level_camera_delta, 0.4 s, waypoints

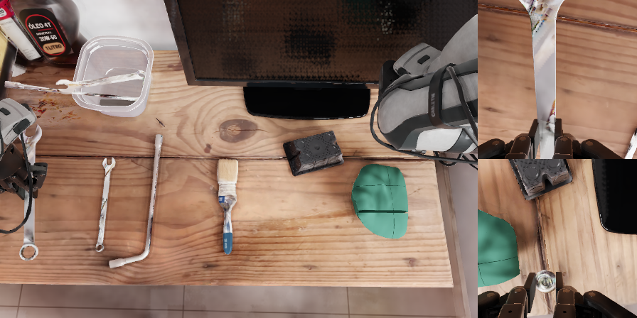R 329 769 304, 1 100 -1, 14 0 99, 24. L -433 810 195, -2 97 -23, 99 5 14, 19. Camera 884, 0 95 31, 100 0 0

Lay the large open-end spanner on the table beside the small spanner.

R500500500500500500476 L493533485497517494482
